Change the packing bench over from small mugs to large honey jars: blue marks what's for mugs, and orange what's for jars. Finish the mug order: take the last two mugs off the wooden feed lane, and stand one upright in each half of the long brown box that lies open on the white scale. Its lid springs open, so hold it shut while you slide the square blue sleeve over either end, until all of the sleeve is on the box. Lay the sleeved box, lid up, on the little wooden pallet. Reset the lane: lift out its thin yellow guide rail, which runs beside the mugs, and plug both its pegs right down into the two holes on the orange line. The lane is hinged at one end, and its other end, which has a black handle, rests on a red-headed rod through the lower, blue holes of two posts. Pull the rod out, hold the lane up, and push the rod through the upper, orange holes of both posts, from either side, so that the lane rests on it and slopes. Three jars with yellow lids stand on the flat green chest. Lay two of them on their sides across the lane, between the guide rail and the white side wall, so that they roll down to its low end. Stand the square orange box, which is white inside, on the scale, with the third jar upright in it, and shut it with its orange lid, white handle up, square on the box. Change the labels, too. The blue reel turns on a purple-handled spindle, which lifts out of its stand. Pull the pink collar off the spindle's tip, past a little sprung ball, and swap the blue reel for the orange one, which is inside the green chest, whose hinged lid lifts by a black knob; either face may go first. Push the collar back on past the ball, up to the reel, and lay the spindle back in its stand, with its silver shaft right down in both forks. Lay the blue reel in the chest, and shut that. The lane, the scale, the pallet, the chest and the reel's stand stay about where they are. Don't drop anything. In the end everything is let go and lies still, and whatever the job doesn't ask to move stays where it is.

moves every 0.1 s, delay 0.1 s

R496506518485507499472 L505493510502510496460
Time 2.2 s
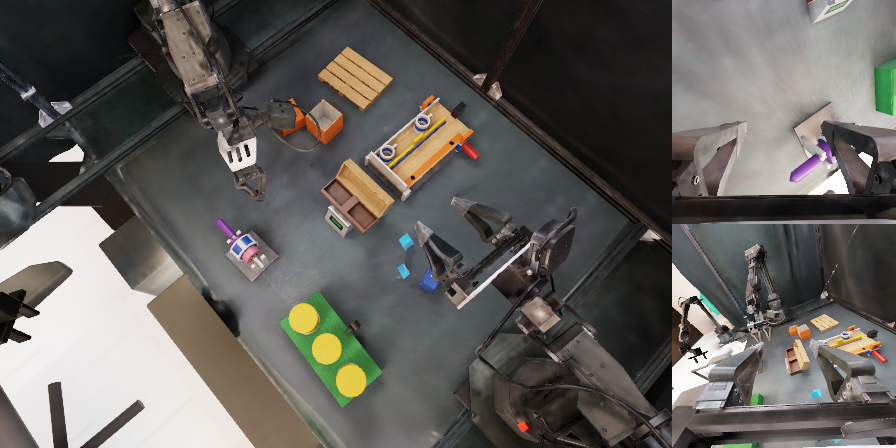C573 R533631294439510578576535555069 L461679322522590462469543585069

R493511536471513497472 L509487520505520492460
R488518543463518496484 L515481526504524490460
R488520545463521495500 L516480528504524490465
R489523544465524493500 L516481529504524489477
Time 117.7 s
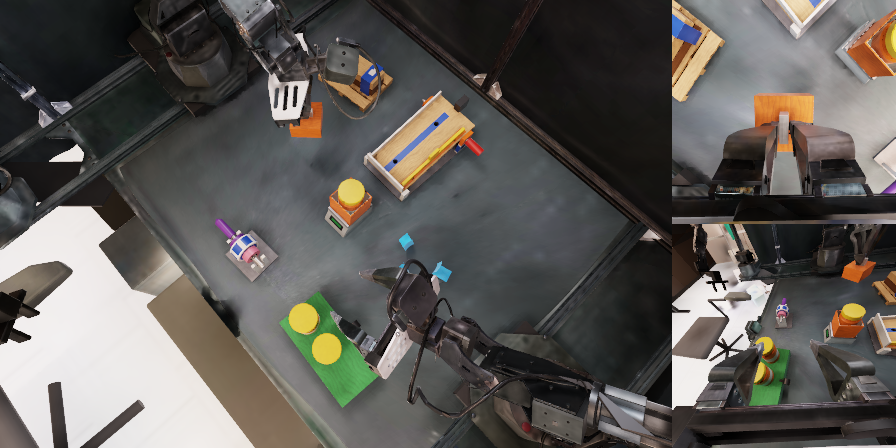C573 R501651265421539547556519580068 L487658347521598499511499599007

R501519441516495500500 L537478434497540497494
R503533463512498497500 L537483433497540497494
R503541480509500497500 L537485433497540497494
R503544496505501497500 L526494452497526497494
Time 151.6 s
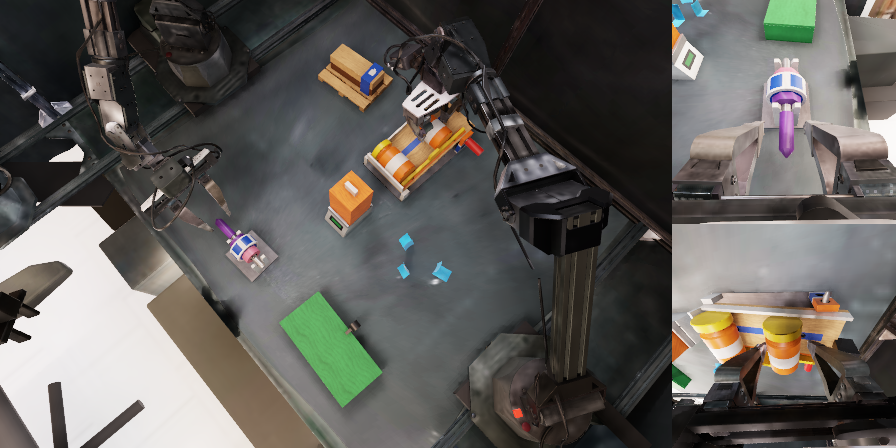C573 R547680354504599486577506563060 L444678304555564447570499572036

R499460503
R495456491498507498500
R491455478496514496500
R481467458497524492500
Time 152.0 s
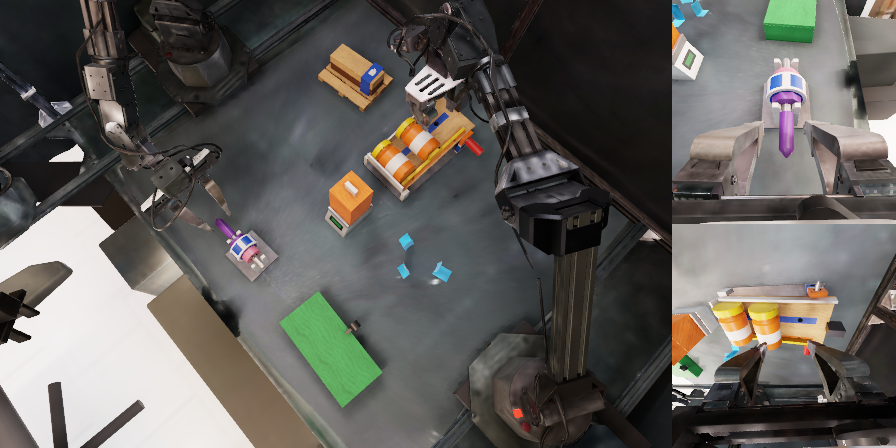C573 R547669352505598483581506558060 L444678304555564447570499572036

R471478442498531490500
R467490431500533489500
R468496428501533488500
R470497429504532489500
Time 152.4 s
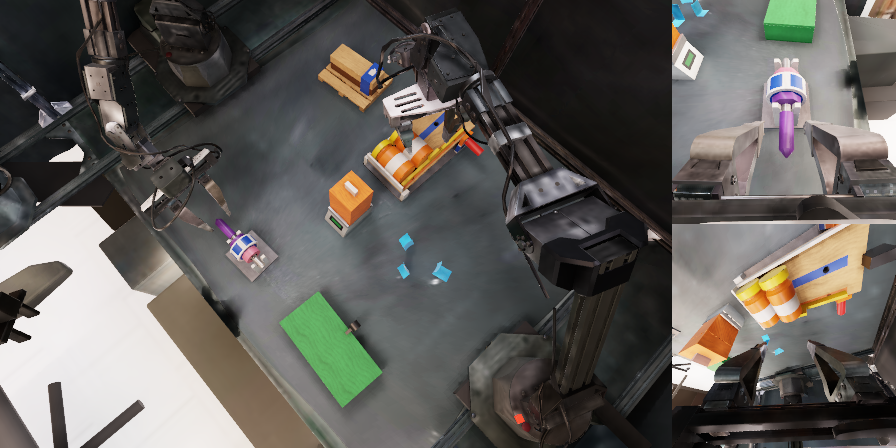C573 R538663332509597477598495521060 L444678304555564447570499572036

R471498430506531490500
R471499430508530492500
R472500429509529493500
R472501430510528495500
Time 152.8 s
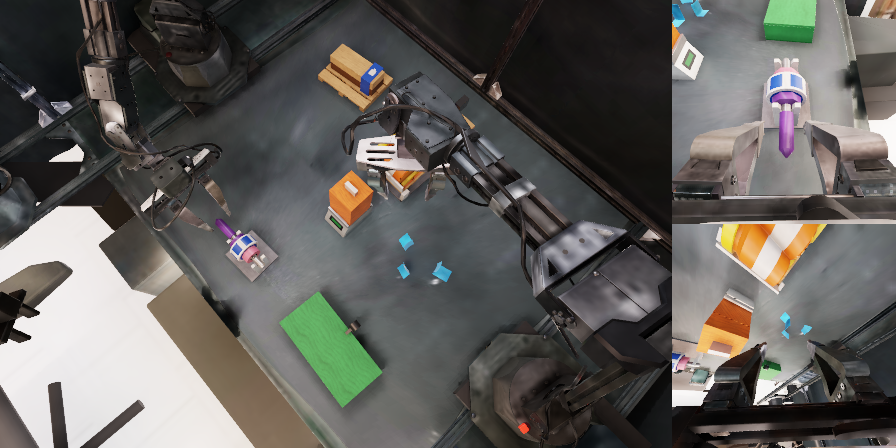C573 R528662307512597481596483478060 L444678304555564447570499572036

R471501430511526496500
R472502431511525499500
R473504430511524501500
R474505432509523504500
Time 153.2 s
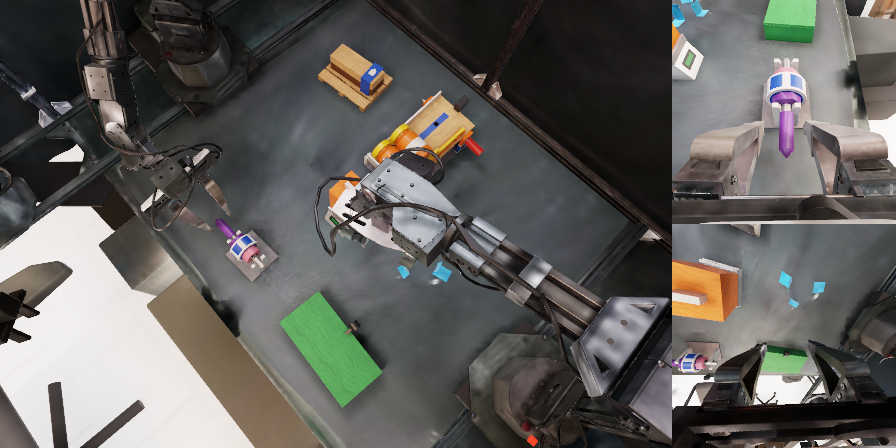C573 R517661283510599491581487443060 L444678304555564447570499572036

R474507433508523505500
R479520446505517505500
R484534458503512504500
R493543478501506501500
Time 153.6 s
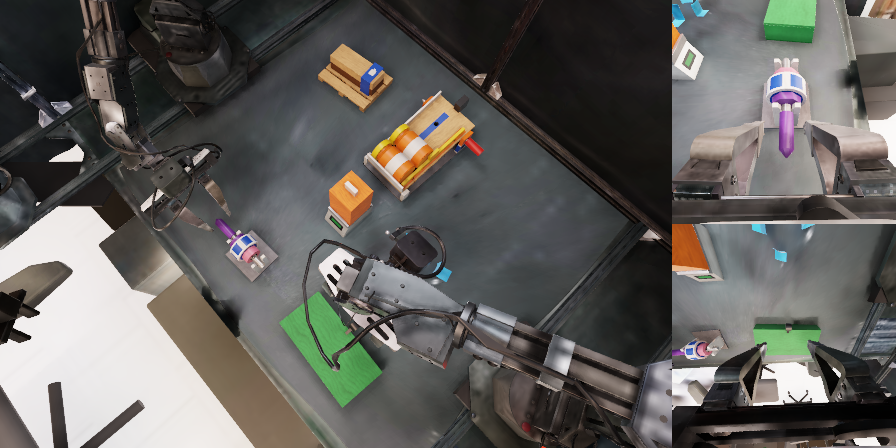C573 R507664261501600499563499422060 L444678304555564447570499572036

R498545489
R501539496
R502532497
R503521497
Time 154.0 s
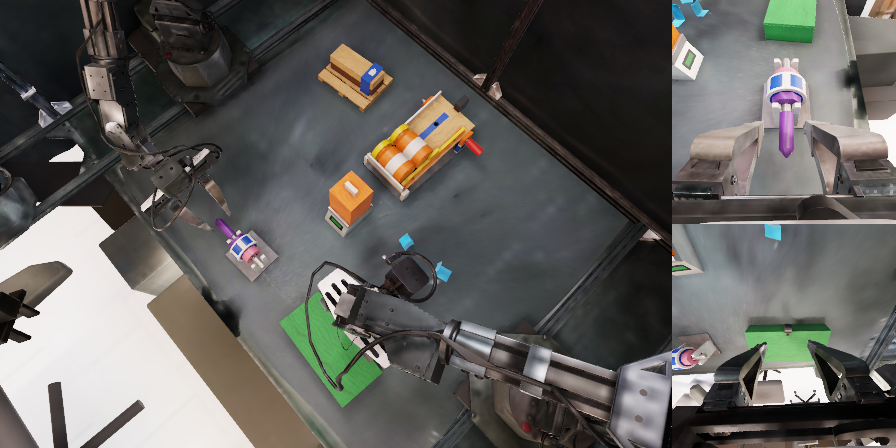C573 R506675258498600501560502420060 L444678304555564447570499572036

R503514497
R503510497
R503509497
R503509497
R502508497
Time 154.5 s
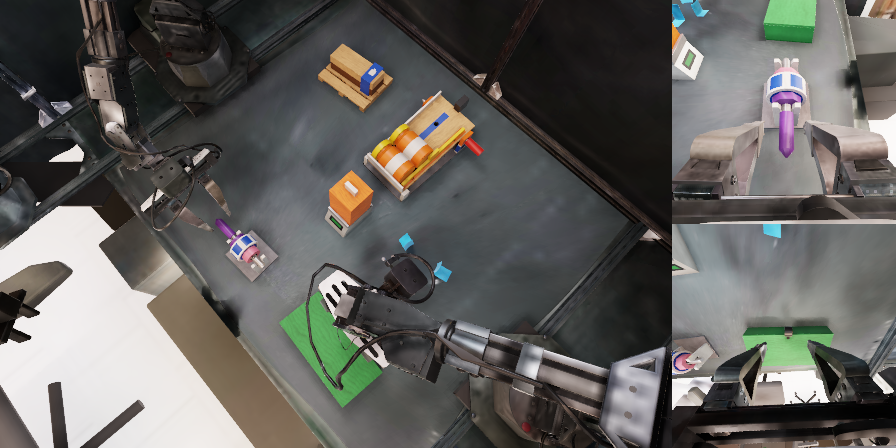C573 R506678258498600500560501420060 L444678304555564447570499572036

R502506498
R501503499
R501502499
R501502499
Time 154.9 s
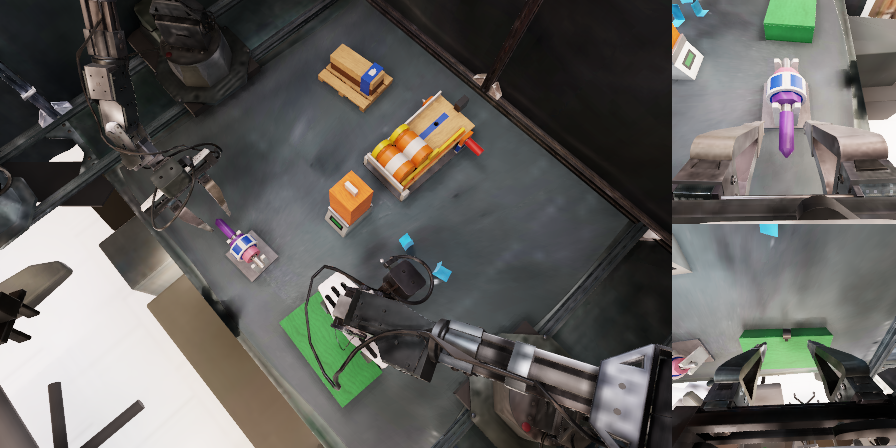C573 R506679257500600500560500420060 L444678304555564447570499572036

hold
hold
hold
hold
R500508500500501501468 L503509497500500500494
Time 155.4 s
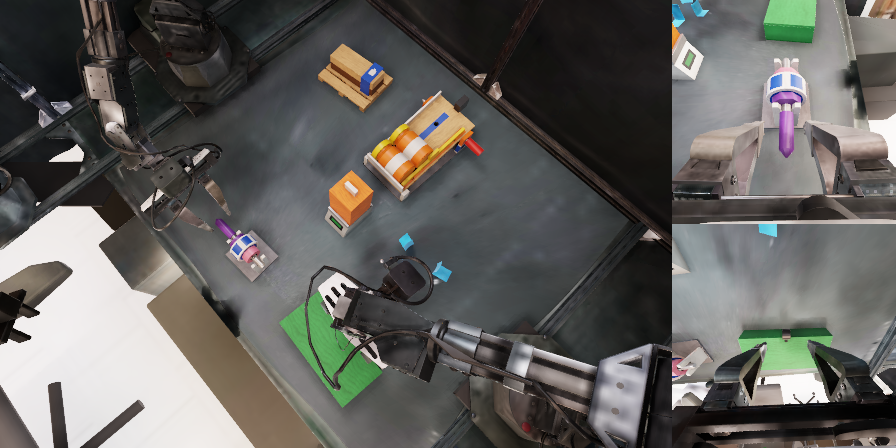C573 R506680257501600500560499420060 L444678304555564447570499572036

R500516500500501501468 L505517494500500500494
R500521500500501500482 L507523492
R500522499 L508525491
R500514500 L506515493
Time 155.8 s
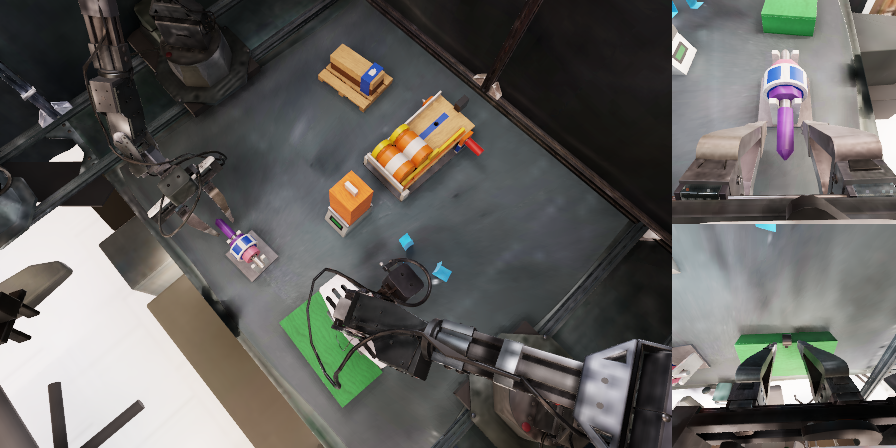C573 R506685257500600500560499420029 L446684303555564447570499572031

R500506500 L503506495
L501500496
L501499497
L501498497
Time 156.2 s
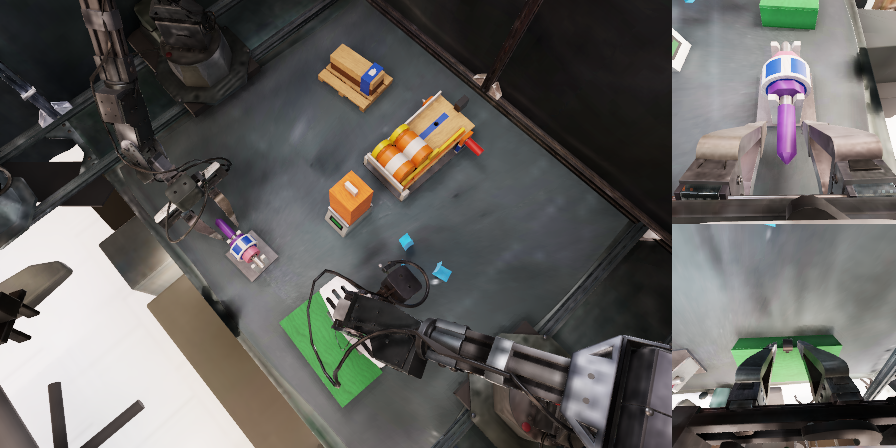C573 R506688257500600500559499420029 L446687302555564447570498571031

L501499497
L501498497
hold
hold
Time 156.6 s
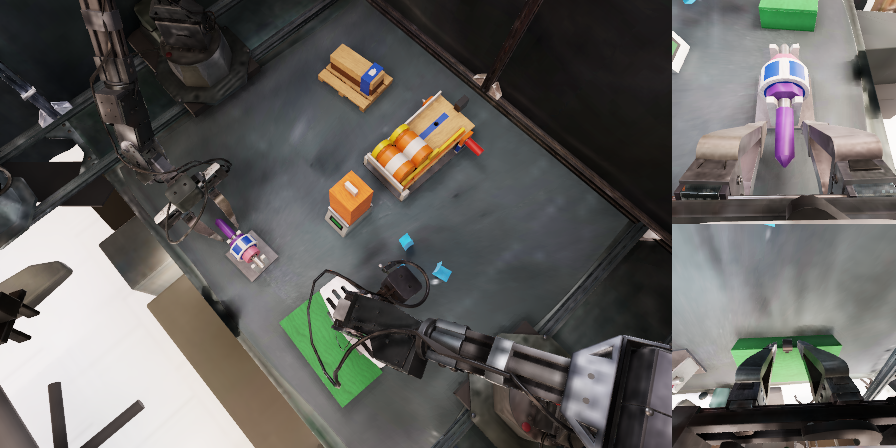C573 R506688257500600500559499420029 L447687301555564446570499571031

hold
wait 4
R500500500501500501471 L499500500500500500470
R500500500501500501471 L500500500500500500470
R500499500500500500486 L499500500500500500484
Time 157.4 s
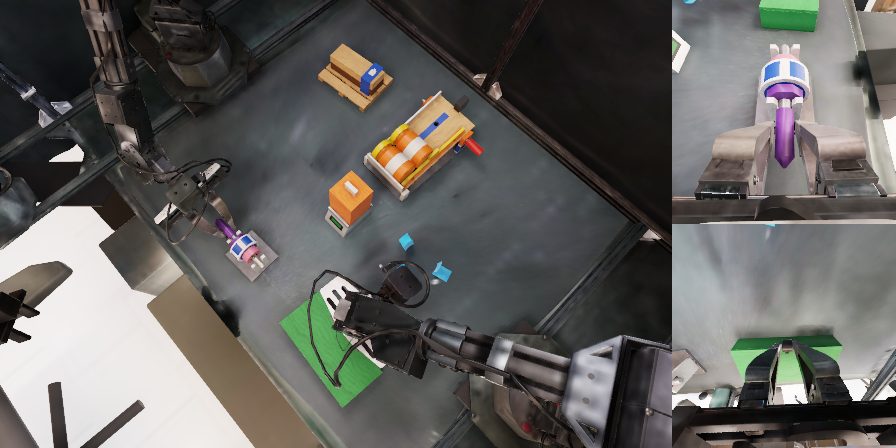C573 R506688257500600500559500419014 L447687301555564447570499572016

R500499500500499500488 L500500500500500500487
R500499500500499500488 L499500500500500500487
R500499500500500500488 L500500500500500500487
R498488499 L501497499
R496476497 L501492497
R492468495 L500484498
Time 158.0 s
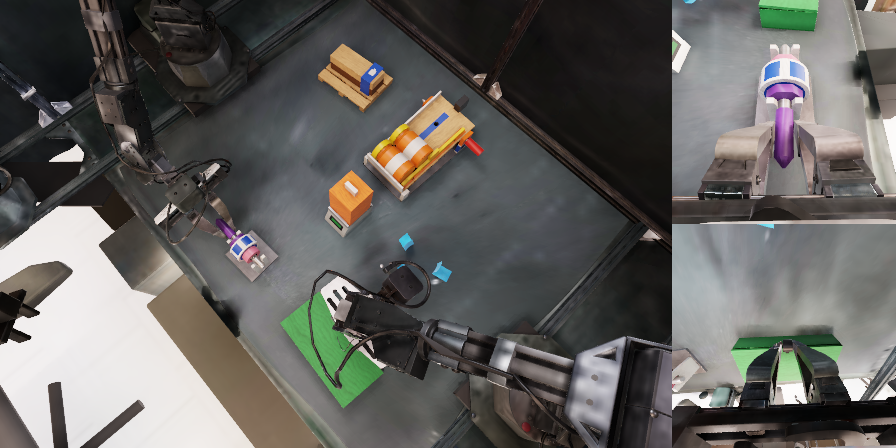C573 R506686257500600500559499420013 L447687301555564447570499572014

R489468493 L500478499
R486470491 L503471498497499498490
R484471489 L505468497495498496490
R480472487 L513473494490495490490
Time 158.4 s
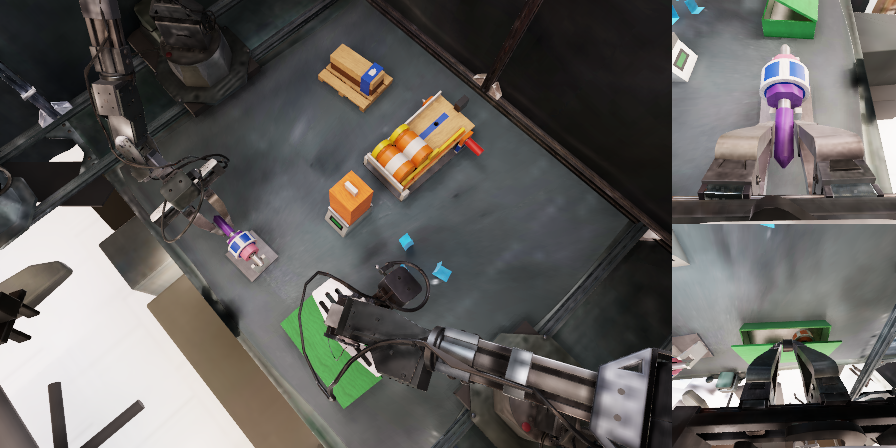C573 R503676254501600500560499420013 L447681301557563448569497572014

R478475485 L519477490486494484490
R476477484 L520483487485494480490
R475481483 L520486487486495479490
R474486482 L519487486487495479490
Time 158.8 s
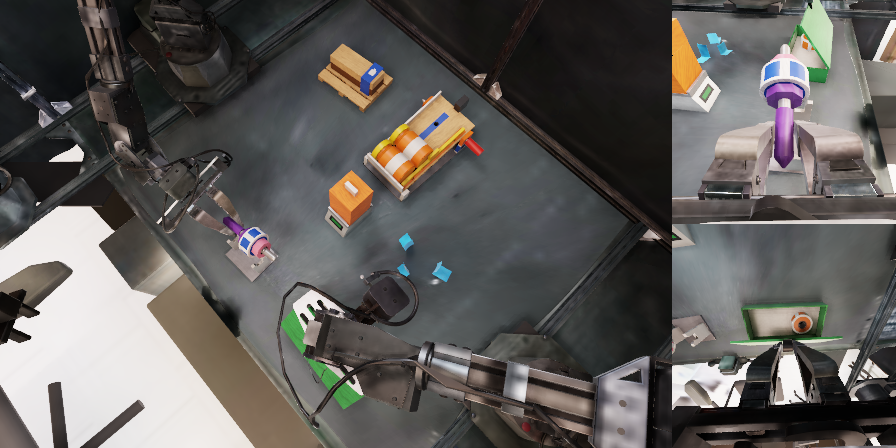C573 R497668249501600500559499420013 L455675299571544445562498579014

R472488482 L519487486486494479490
R471492481 L520487487486494479490
R471495481 L521486488486494480490
R471499481 L522487489486493480490
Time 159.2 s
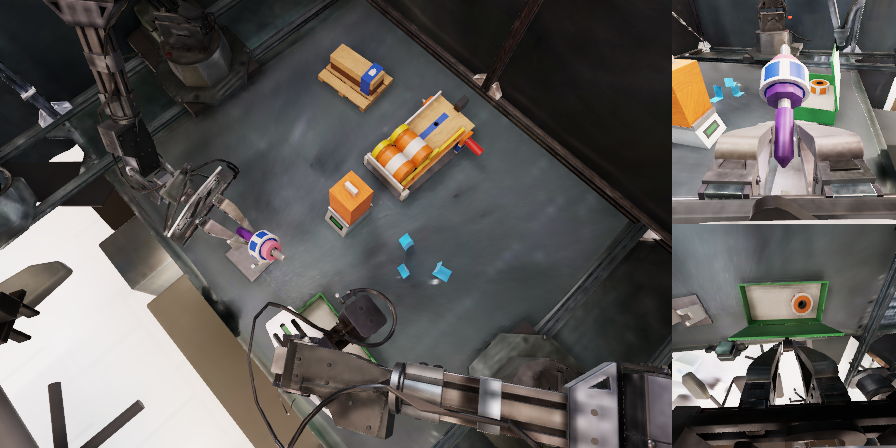C573 R488665242501600500560499420013 L461671294583515446555498584014

R471502481 L524487490486492480490
R481501489 L515490494491495486490
R490500496 L507493498495498493490
R495499500 L501495499498500498490
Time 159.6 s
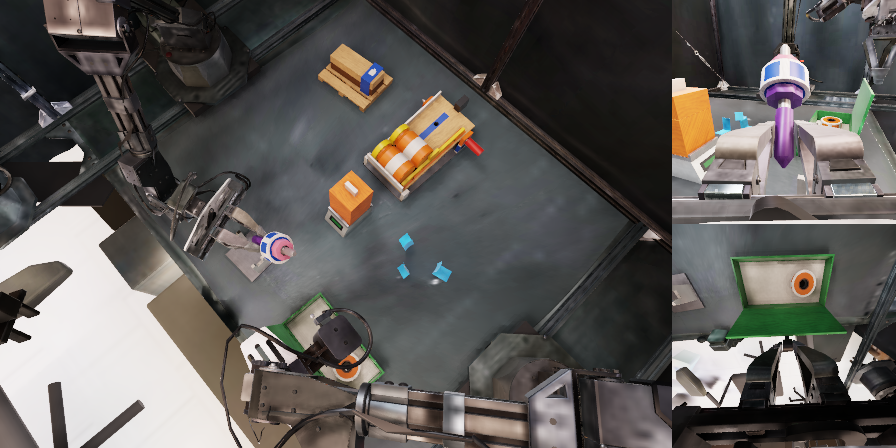C573 R481665237501600500560499420013 L468669291587492452548499588014

R496498501 L499496499
R496498501 L500497500
R496498501 L500497500
R497498501 L500496500
R497498501 L500497500
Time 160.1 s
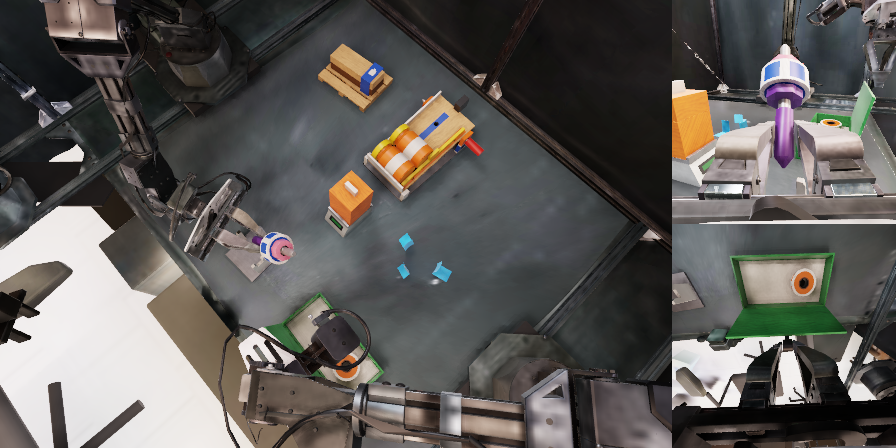C573 R481665237501600500560499420013 L468668291587491452548499588014

R498498501 L500497500
R498498501 L500497500
L500497500
L500498500
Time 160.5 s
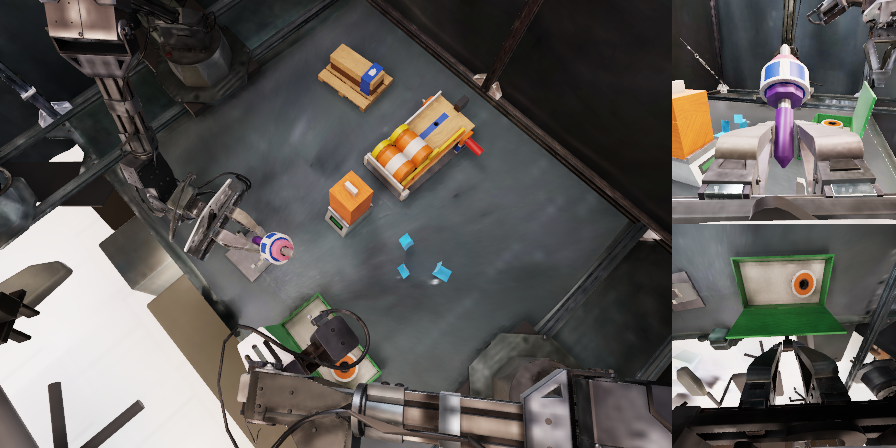C573 R480665237501600500560499420013 L468668291587491452548499588014

L500498500
hold
hold
hold
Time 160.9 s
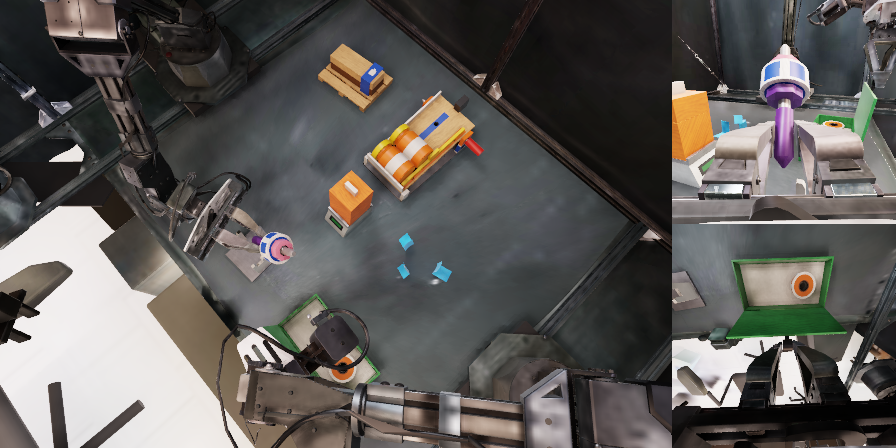C573 R480665237501600500560499420013 L468668291587491452548500588014

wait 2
R500501500500500500534
R500500500500500500534
R501500500500500500525
R501501500500500500506
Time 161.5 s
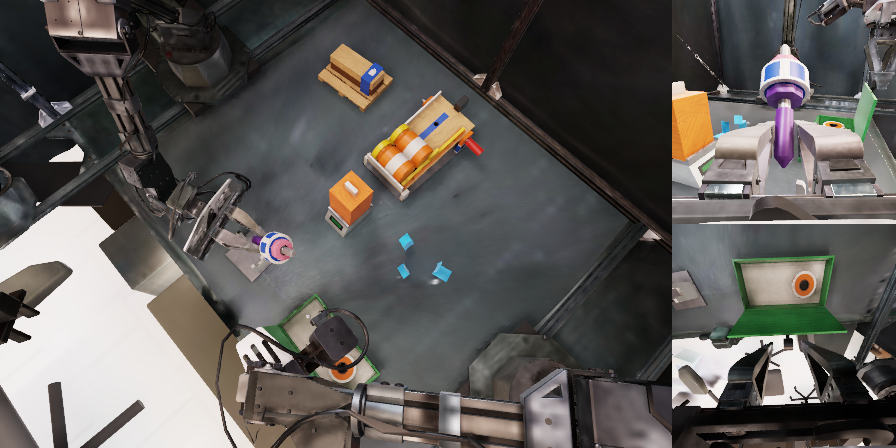C573 R480665237500600500559500420043 L468668291587491452548500588014

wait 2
R502501500
R503481502502496499500
R504462505504492500500
R505460520512477501500
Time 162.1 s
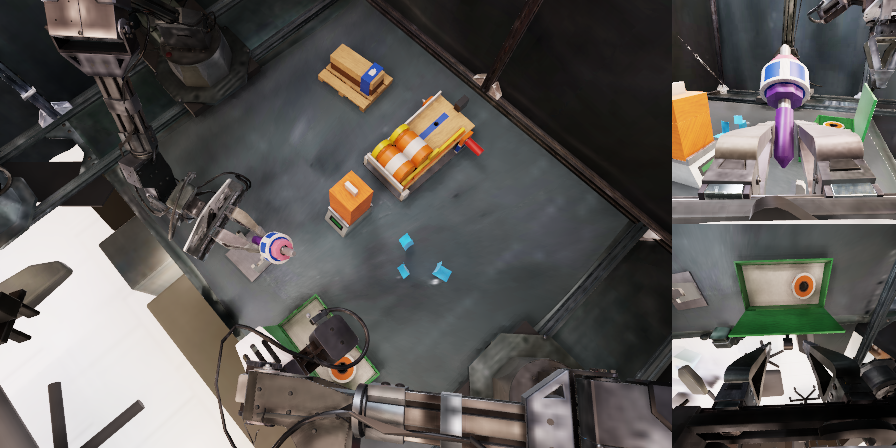C573 R480662237501600501561500421046 L468668291587491452548500588014

R506468531518462503500
R507478537522454502500
R508482537524453502500
R509486538525453502500
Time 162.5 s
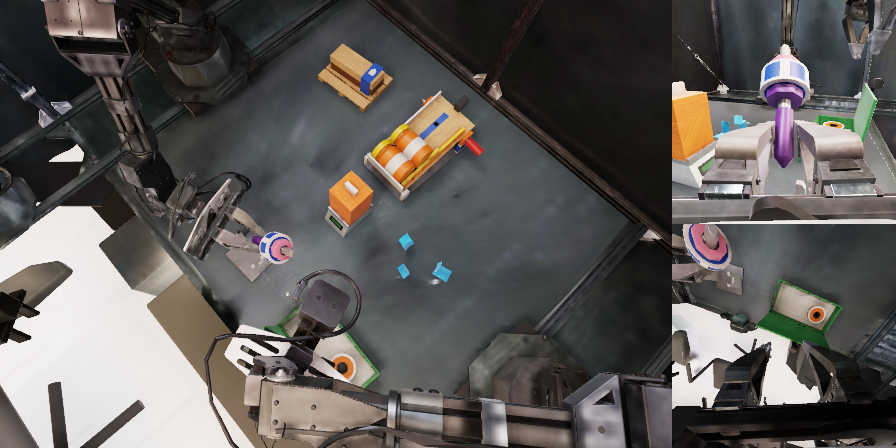C573 R483651248493598521589515458046 L468668291587491452548500588014

R510487539525453502500
R509486541524454503500
R509487543524455503500
R509487543524455503500
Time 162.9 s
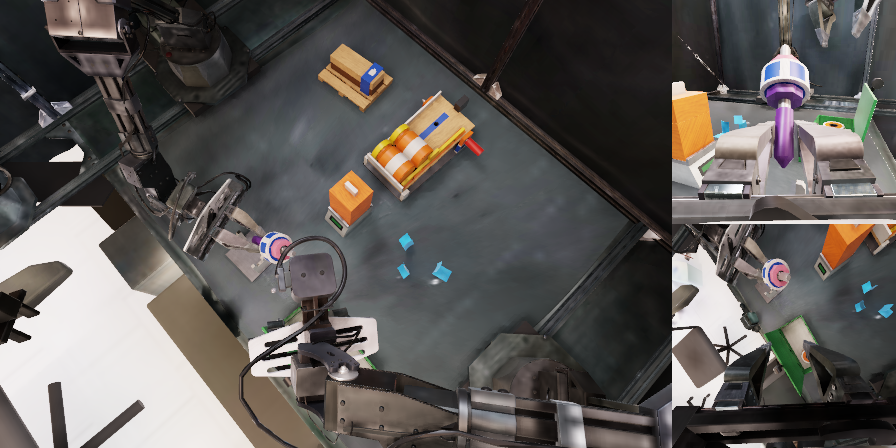C573 R486646260472588538595521522046 L468668291587491452548500588014

R508487541524454502500
R502495542522457502500
R496503543520461503500
R486516534512477503500
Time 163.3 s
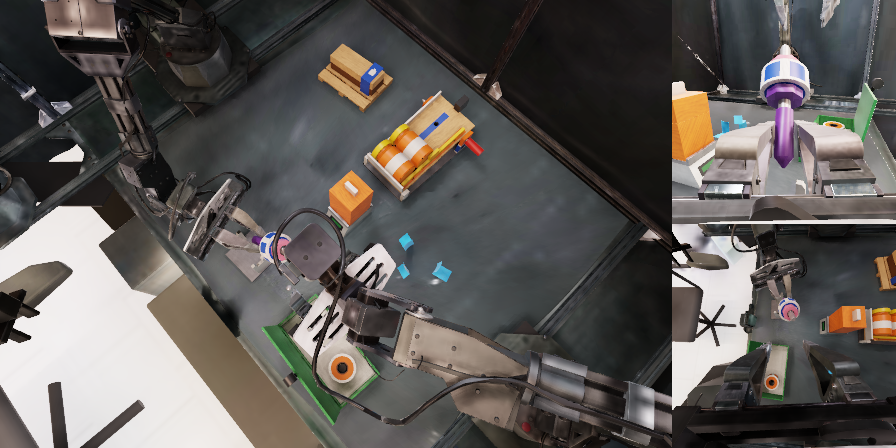C573 R488642275447576538564506577046 L468668291587491452548500588014

R480525525504492504500
R484522511
R492514505
R498507503
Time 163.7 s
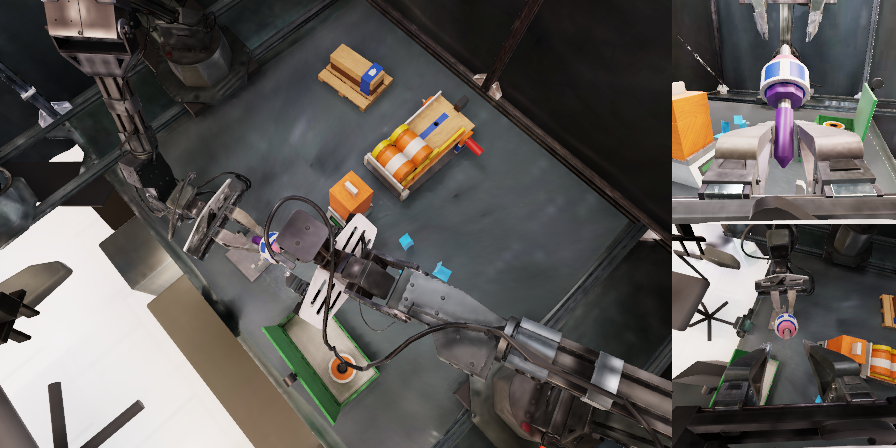C573 R483646282439571536552502585046 L468668291587491452548500588014

R499506502
R500507503
R500505503
R500505502
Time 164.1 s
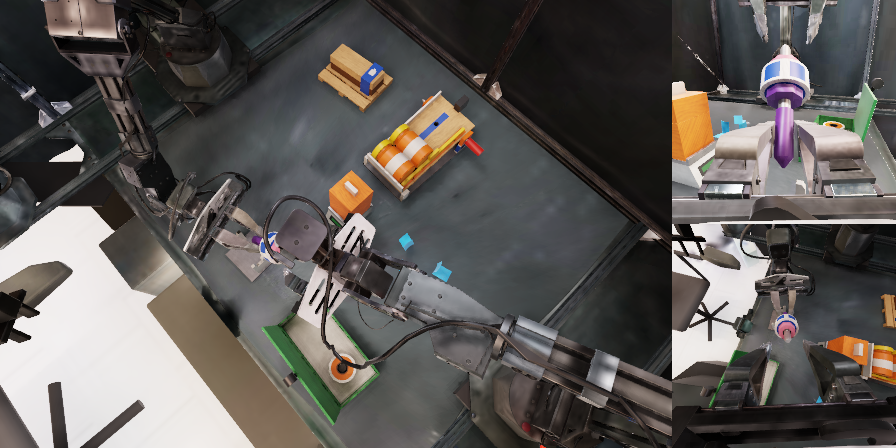C573 R483647283439571535552502585046 L468668291587491452548500588014

R500503501
hold
hold
hold
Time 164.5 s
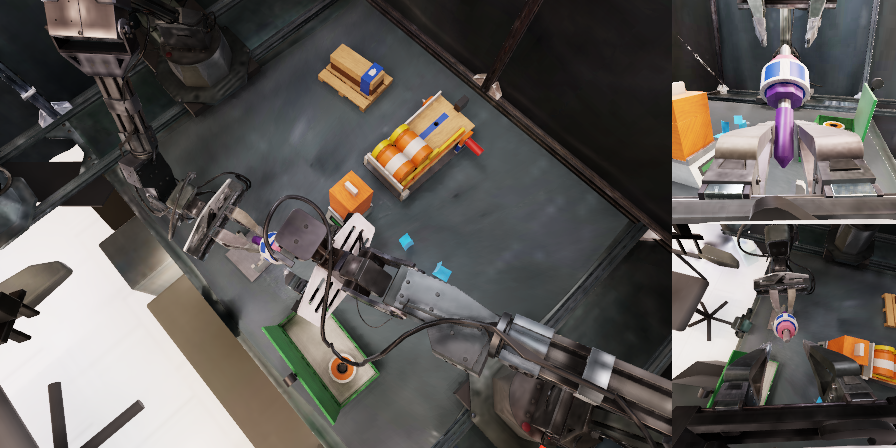C573 R483648283439571535552502585046 L468668291587491452548500588014

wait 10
R494508504
R487516508
R482520510
R480518512
R485508509
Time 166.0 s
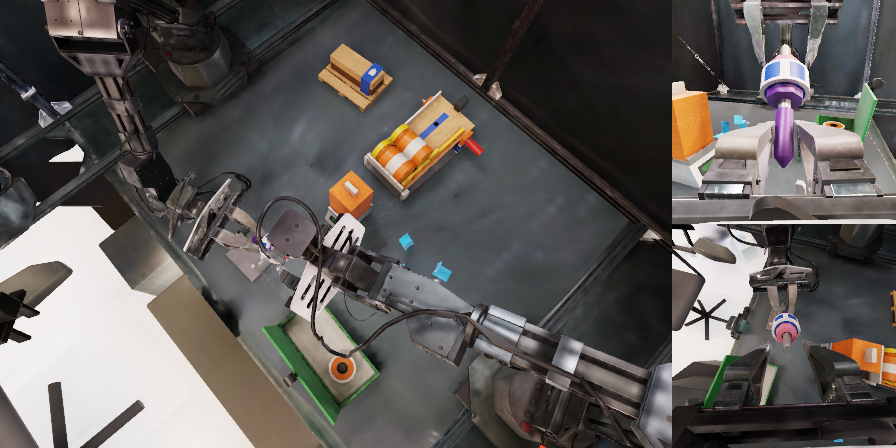C573 R479656285441573535552502585046 L468668291587491452548500588014

R491500505
R495494503
R496494502
R495492501
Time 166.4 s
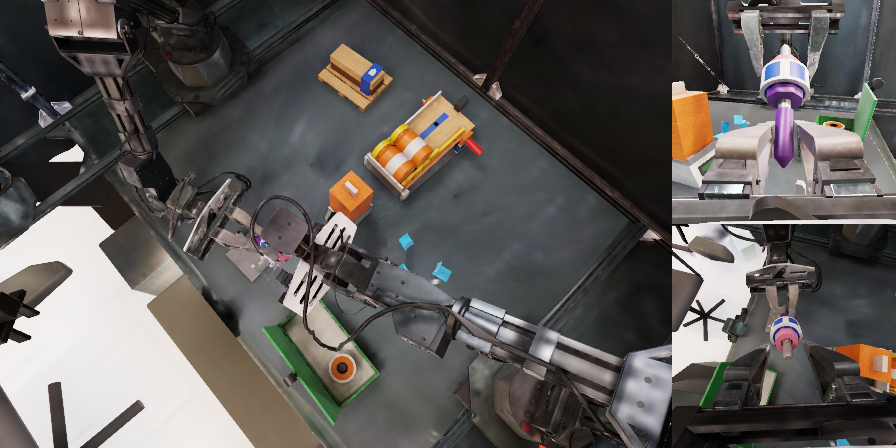C573 R477658287441573535552502585046 L468668291587491452548500588014

R497493502
R497495500
R499497501
R499498500
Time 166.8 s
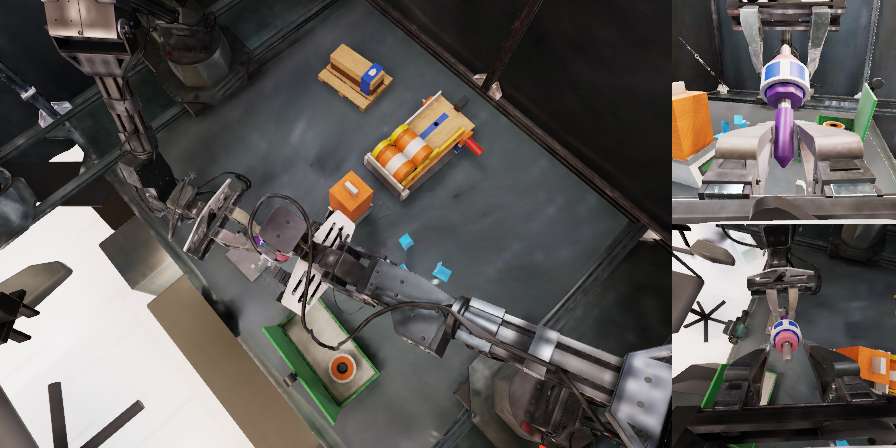C573 R477657287440572535552502585046 L468668291587491452548500588014

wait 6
R499498500
hold
hold
hold
R501500499500500500460
R500499500500500500460
R501500500500500499469
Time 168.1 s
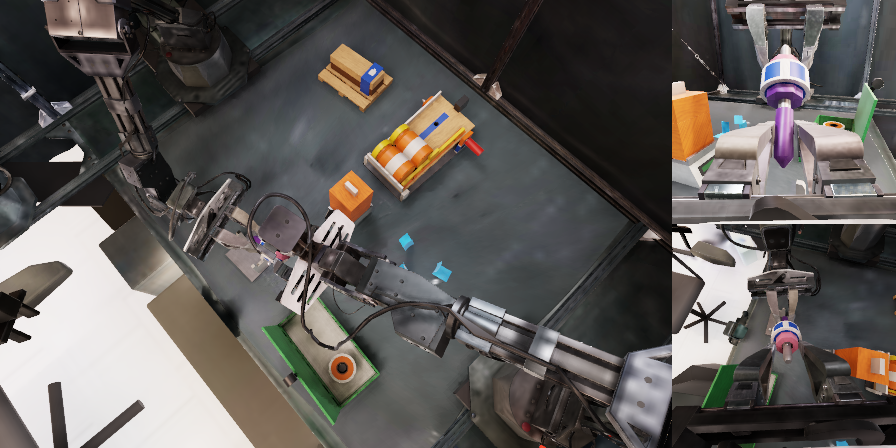C573 R476657287440571535552502585031 L468668291587491452548500588014

R500500500500500499470
R500499500500500500470
R500500501500500500470
R507492496
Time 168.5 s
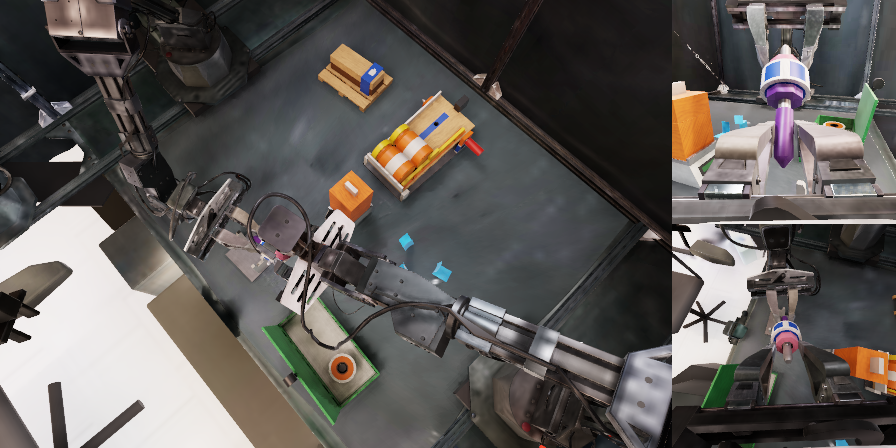C573 R476657287440572535553502585030 L468668291587491452548500588014

R514483491
R521479489
R523478487
R523479488
